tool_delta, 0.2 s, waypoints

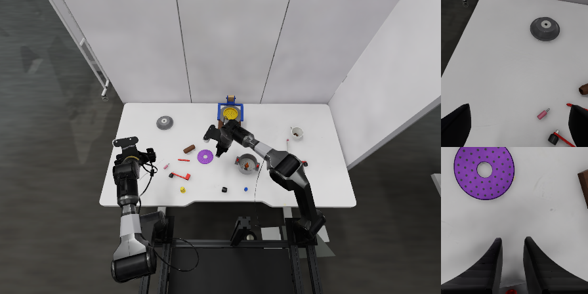R 12 937 498, -15 98 13, 44 -5 89, 18. L -316 796 394, -17 74 65, 97 1 24, 84. Camera 1043, 1 88 47, 100 -1 0

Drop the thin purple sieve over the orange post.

R554472529504508513501 L499499502500499501501
